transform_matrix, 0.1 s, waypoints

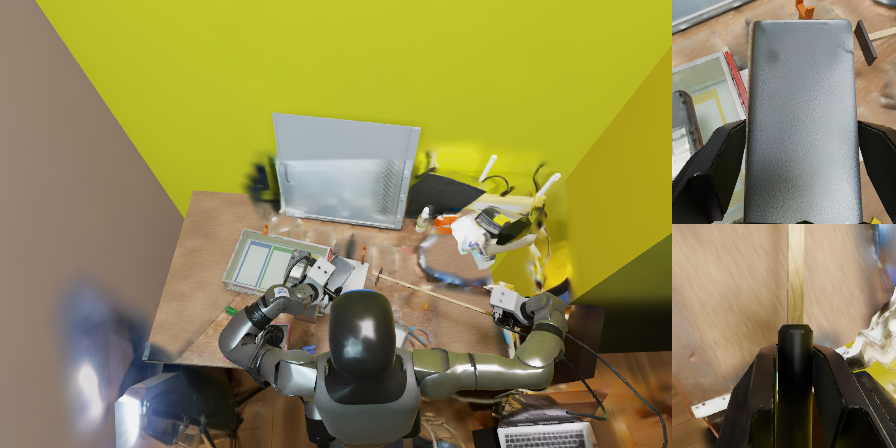R 160 -373 111, 15 31 -94, 90 -44 0, 18. L 266 71 140, 55 -45 -70, -63 -77 0, 66. Camera -143 41 1156, 50 1 -87, -3 -100 -2
right matrix: 0.411 0.900 0.147 0.160 0.845 -0.436 0.308 -0.373 0.342 -0.002 -0.940 0.111; gripper: 0.018
left matrix: 0.543 -0.635 0.550 0.266 -0.444 -0.773 -0.454 0.071 0.713 0.002 -0.701 0.140; gripper: 0.066

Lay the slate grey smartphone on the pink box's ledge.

right matrix: 0.406 0.902 0.145 0.160 0.848 -0.431 0.309 -0.374 0.341 -0.002 -0.940 0.110; gripper: 0.000
left matrix: 0.552 -0.679 0.485 0.263 -0.505 -0.734 -0.453 0.091 0.663 0.005 -0.748 0.145; gripper: 0.025
